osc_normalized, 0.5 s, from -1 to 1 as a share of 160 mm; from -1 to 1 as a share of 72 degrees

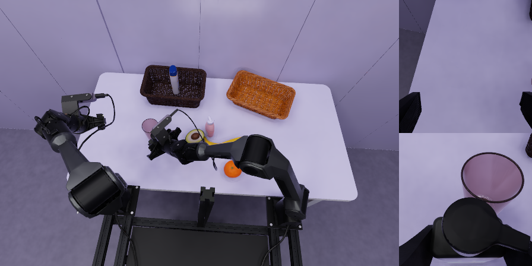R 228 200 91, 46 58 -67, 79 -61 2, 61. L 213 429 215, 47 10 -87, 22 -97 0, 98. Camera -185 19 953, 47 1 -88, 7 -100 2

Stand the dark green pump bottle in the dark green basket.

[0.008, 0.000, 0.090, -0.005, 0.004, -0.003, 0.61, 0.000, 0.000, 0.000, 0.000, 0.000, 0.000, -0.99]
